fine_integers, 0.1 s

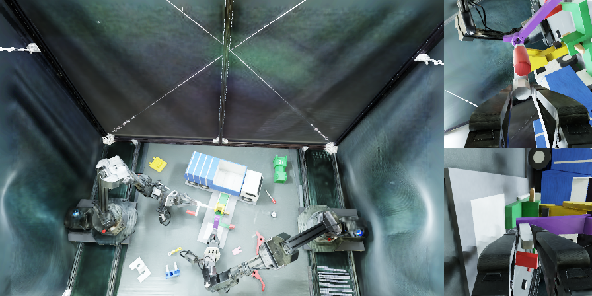R -36 12 48, 95 0 -32, 32 -6 95, 12. L 69 97 135, -27 -96 1, 41 -13 -90, 20. Camera -218 11 1257, 44 -2 -90, 3 -100 3
-3608,1196,4805,14926,14081,10773,1160,6936,9735,13454,7386,19896,-21452,1978

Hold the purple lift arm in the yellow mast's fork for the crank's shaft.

-3816,1662,6117,15213,14016,11007,0,6956,9713,13474,7389,19890,-21451,0
